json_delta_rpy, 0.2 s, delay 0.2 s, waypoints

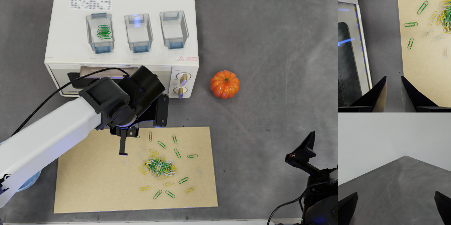R 210 -403 197, 91 -40 -7, -41 -86 -30, 88. L 297 37 150, 32 -4 -95, -94 8 -32, 16. Camera -5 2 857, 41 -8 -91, -3 -100 7

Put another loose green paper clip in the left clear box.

{"right": {"position": {"x": 0.1, "y": 0.5, "z": 0.0}, "rotation": {"roll": 0.0, "pitch": 0.0, "yaw": 0.5}}, "left": {"position": {"x": 1.8, "y": -12.4, "z": -107.9}, "rotation": {"roll": 3.5, "pitch": 18.8, "yaw": -13.0}, "grip": 0.20}}
